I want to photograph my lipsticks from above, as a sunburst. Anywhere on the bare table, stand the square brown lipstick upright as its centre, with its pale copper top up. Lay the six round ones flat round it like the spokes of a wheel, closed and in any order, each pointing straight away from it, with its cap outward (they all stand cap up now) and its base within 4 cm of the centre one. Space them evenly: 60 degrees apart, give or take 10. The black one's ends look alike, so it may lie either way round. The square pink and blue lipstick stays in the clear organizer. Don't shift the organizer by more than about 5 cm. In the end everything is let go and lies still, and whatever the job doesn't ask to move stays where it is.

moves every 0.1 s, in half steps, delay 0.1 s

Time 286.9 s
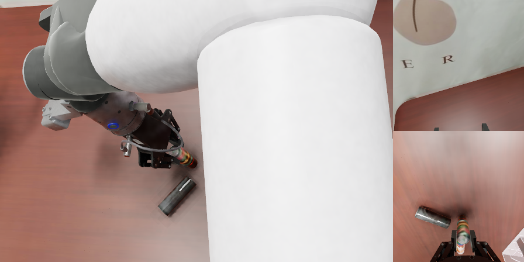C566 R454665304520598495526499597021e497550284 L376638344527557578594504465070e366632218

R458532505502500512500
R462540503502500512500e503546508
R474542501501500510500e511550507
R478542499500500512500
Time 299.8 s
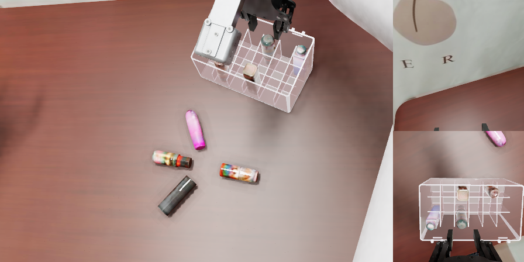C566 R494656347500600500413500549033e525559281 L376638344527557578594504465070e366632218

R500538498
R502532500
R502526498
R500516500500500498495
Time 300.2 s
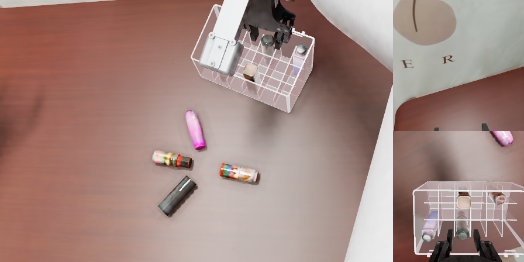C566 R494662347500600500413500549033e524562282 L376638344527557578594504465070e366632218

R500510500500500498495
R500504500500500500485
R502502500500500500487
R502500500500500500491
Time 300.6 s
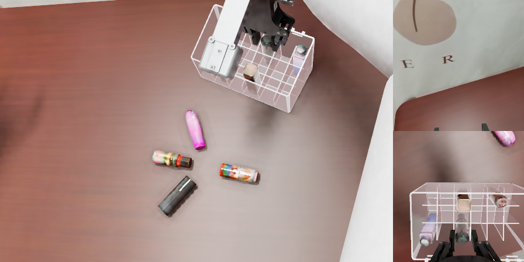C566 R493663347500600500413500549021e523563282 L376638344527557578594504465070e366632218

hold
R504494499
R502490500
R502478502500500500506
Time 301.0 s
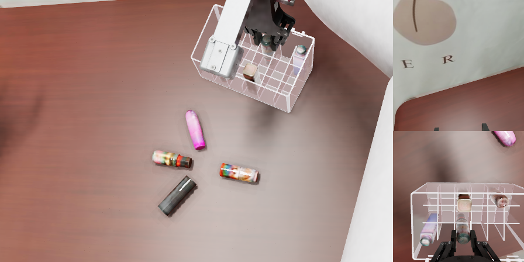C566 R494662347500600500413500549021e524562282 L376638344527557578594504465070e366632218

R500468502
R499458504e502466498
R498452502e501464496
R502446504
